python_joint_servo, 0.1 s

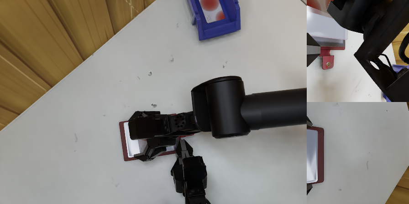R joints -15 -39 50 -115 -30 47 3, 355 -29 28, 37 56 -74, 84 -55 0, 84. L joints -17 26 -85 -106 41 15 51, 253 -109 21, 68 -46 -57, -56 -83 1, 0. Camera 248 1 983, 15 -14 -98, -67 -74 0
right.servo_j([-0.259, -0.681, 0.875, -2.013, -0.525, 0.827, 0.060])
right.gripper.move(0.084)
left.servo_j([-0.300, 0.446, -1.486, -1.853, 0.719, 0.263, 0.894])
left.gripper.move(0.000)

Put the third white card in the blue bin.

right.servo_j([-0.298, -0.630, 0.879, -1.994, -0.531, 0.872, 0.056])
right.gripper.move(0.072)
left.servo_j([-0.301, 0.446, -1.486, -1.851, 0.725, 0.271, 0.893])
